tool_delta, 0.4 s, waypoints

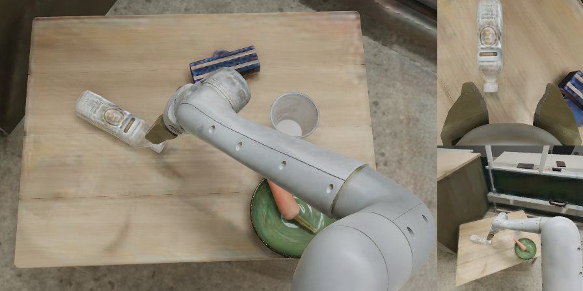R -109 1124 405, -38 90 22, 51 1 86, 108. Camera 1231, 0 96 29, 100 0 0

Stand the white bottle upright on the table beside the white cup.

R531466525499508499509
